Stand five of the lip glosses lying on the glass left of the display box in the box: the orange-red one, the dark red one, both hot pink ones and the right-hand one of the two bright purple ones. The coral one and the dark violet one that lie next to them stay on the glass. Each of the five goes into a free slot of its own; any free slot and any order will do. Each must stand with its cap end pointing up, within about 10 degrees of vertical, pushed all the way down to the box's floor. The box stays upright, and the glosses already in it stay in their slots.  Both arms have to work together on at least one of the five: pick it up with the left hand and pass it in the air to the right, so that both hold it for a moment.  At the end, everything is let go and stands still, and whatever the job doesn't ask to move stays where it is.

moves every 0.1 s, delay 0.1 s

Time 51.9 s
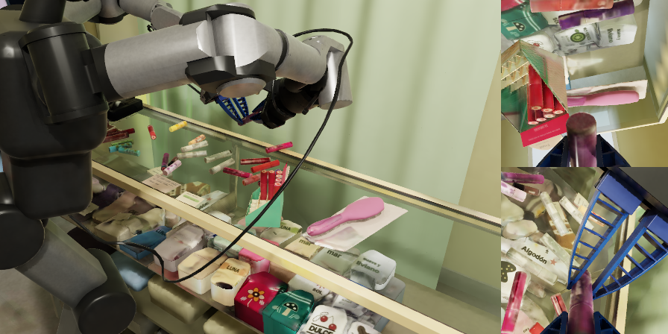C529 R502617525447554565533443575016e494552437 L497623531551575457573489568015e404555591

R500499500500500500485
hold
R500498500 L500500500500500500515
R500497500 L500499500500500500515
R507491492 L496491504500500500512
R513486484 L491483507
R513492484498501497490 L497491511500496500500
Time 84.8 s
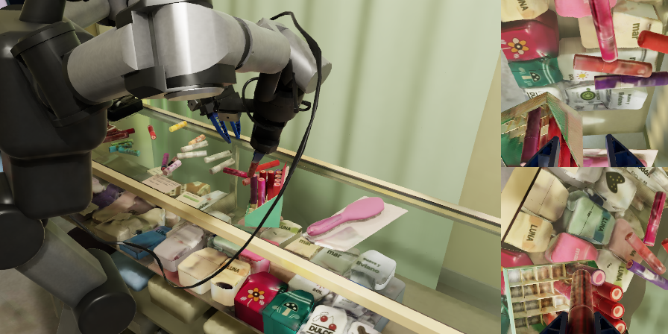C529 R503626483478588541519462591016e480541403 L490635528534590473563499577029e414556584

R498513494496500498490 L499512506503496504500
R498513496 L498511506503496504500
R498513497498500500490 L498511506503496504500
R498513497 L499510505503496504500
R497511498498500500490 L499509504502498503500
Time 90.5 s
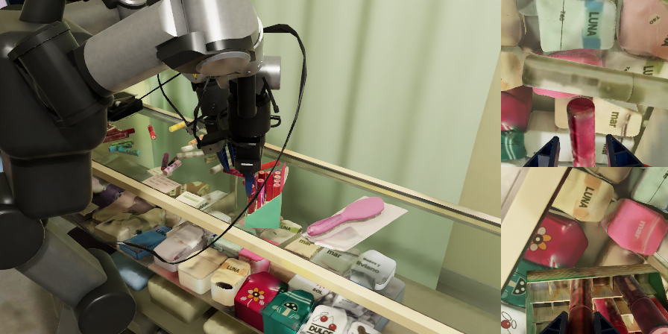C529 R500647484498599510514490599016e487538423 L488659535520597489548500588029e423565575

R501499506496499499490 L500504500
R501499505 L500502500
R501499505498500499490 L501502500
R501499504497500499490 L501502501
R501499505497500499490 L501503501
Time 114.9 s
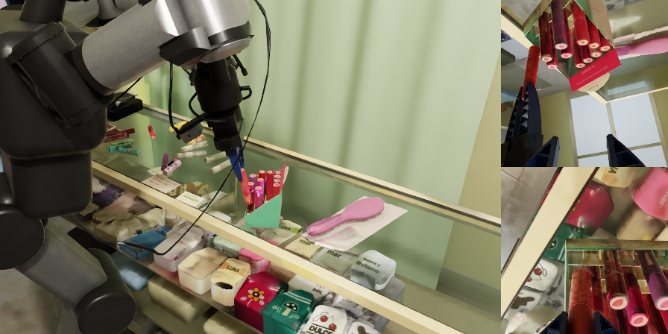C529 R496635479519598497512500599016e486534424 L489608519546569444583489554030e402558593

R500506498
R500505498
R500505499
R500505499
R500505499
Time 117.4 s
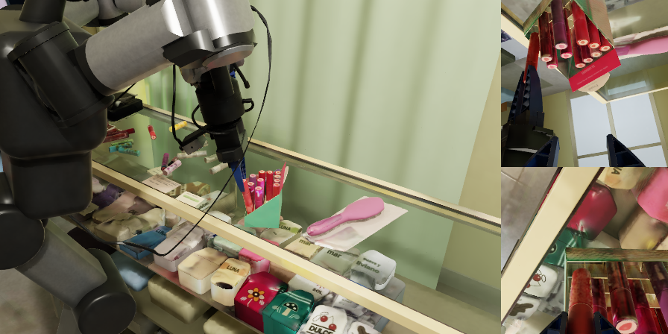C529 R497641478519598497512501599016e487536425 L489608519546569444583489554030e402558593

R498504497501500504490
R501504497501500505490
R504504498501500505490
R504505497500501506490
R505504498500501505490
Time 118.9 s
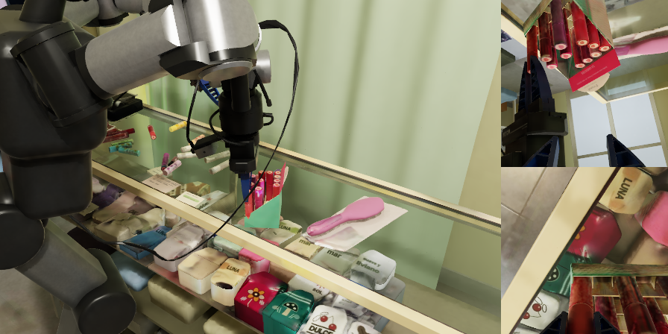C529 R499646476503600499512500599016e488540422 L489608519546569444583489554030e402558593

R502501503500500502490
R502501503
R503501503
R501501502
R500501502
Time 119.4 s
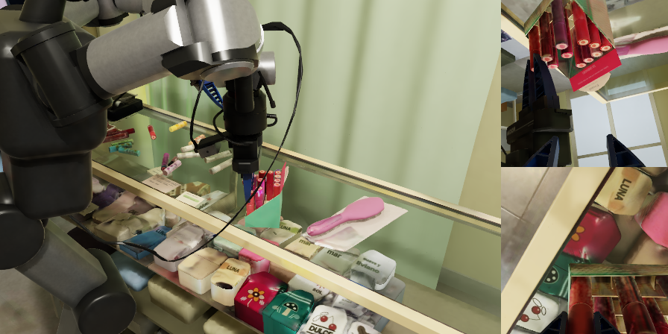C529 R500647477501600499512501599016e488541423 L489608519546569444583489554030e402558593

R500502501
R500502501
R500503501
R500500500
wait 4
R500500500500500500514
R500500500500500500512
R500500500500500500509
hold
hold
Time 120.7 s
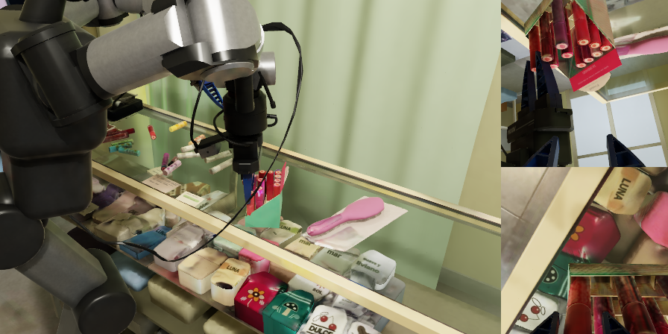C529 R500647477501600499512501599027e488540422 L489608519546569444583489554030e402558593

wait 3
R500479500
R500458500
R503446504
R502446504
R503466504
R503488504
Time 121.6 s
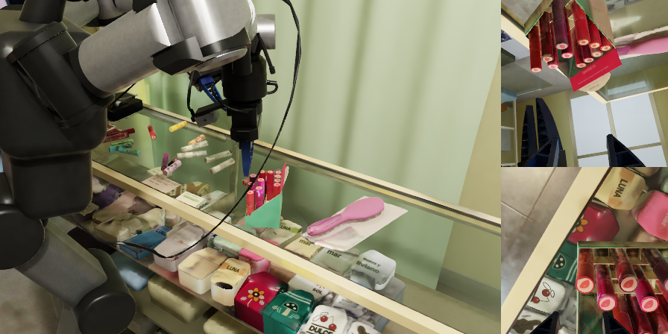C529 R500626477501600499512501599027e484535418 L489608519546569444583489554030e402558593

hold
hold
hold
hold
hold
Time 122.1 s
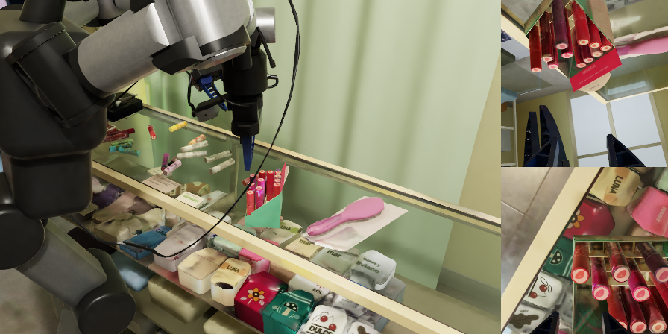C529 R500626477501600499512501599027e484534417 L489608519546569444583489554030e402558593

hold
hold
hold
hold
hold
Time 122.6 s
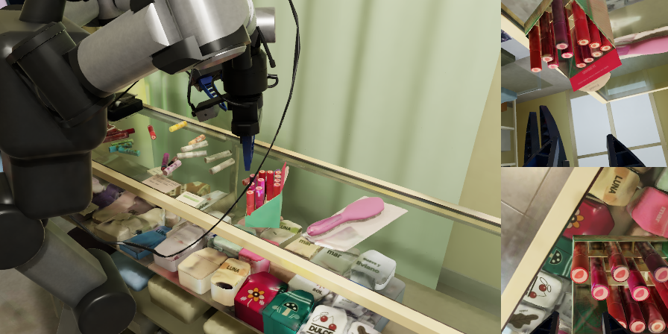C529 R500626477501600499512501599027e484534417 L489608519546569444583489554030e402558593

hold
hold
hold
hold
hold
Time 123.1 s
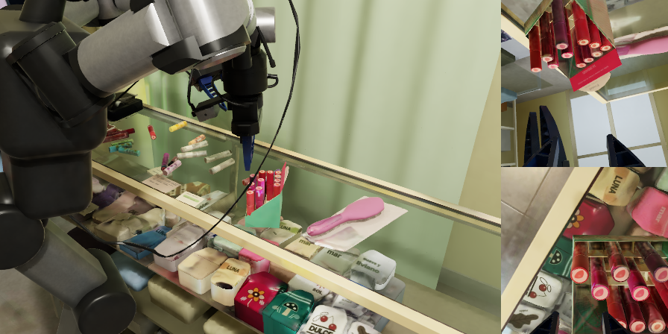C529 R500626477501600499512501599027e484534417 L489608519546569444583489554030e402558593

done
